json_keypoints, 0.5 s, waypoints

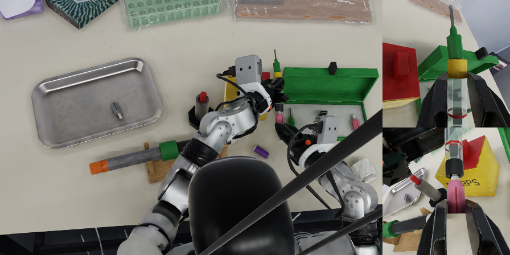R 310 -165 125, 89 40 -23, 20 -78 -59, 16. L 398 -165 166, 67 -65 -37, -34 -71 62, 18. Camera -104 74 908, 48 -5 -87, -11 -99 0
{"right": {"points": [203.4, -213.0, 152.7, 306.3, -151.0, 135.4, 313.3, -179.2, 113.9]}, "left": {"points": [317.1, -87.3, 209.8, 391.1, -178.1, 177.4, 404.0, -151.4, 154.0]}}

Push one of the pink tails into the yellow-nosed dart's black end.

{"right": {"points": [211.0, -214.0, 156.8, 315.6, -158.7, 134.5, 319.5, -174.3, 122.6]}, "left": {"points": [316.2, -88.0, 209.6, 392.2, -173.3, 171.6, 399.1, -159.3, 159.2]}}
